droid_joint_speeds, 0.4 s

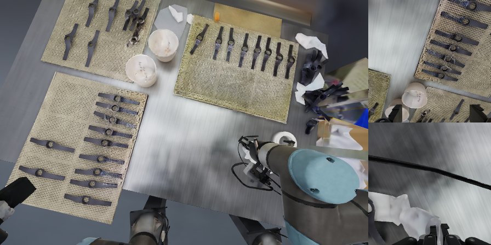R joints 89 -79 117 -131 -101 42, 459 -64 100, 10 -17 -98, 45 89 -10, 9. L joints 73 -126 112 -104 -83 -15, 341 448 427, 46 13 -88, -30 95 -1, 88. Camera 450 236 583, 11 -3 -99, 20 -98 5

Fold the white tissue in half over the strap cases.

[-0.75, -0.56, 0.60, -0.37, 0.91, -0.52, 1.00, 0.00, 0.00, 0.00, 0.00, 0.00, 0.00, 0.00]
